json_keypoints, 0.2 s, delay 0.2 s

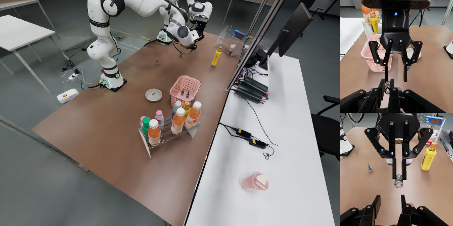R 516 -53 307, -4 76 -65, 100 8 3, 42. L 530 -9 343, 5 -82 -58, -100 -6 0, 13. Camera 844 -1156 876, -22 55 -81, 88 46 7
{"right": {"points": [521.6, -144.4, 385.0, 485.6, -55.4, 306.6, 547.1, -50.5, 308.2]}, "left": {"points": [523.2, 89.2, 411.7, 513.1, -9.8, 342.6, 546.2, -7.6, 342.6]}}

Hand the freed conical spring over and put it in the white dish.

{"right": {"points": [535.3, -115.9, 386.0, 498.9, -25.7, 309.2, 560.8, -21.9, 309.4]}, "left": {"points": [523.1, 89.4, 411.7, 519.5, -9.2, 342.6, 539.6, -7.9, 342.6]}}
